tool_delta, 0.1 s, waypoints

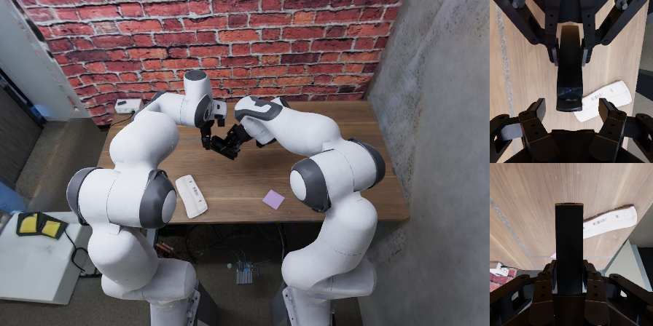R -96 953 713, -71 71 -1, 2 0 -100, 31. L -160 908 709, 0 100 0, 3 0 -100, 67. Camera 1188, -1 84 55, 100 1 0

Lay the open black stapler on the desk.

R500500499500500500469 L500499508501500499501
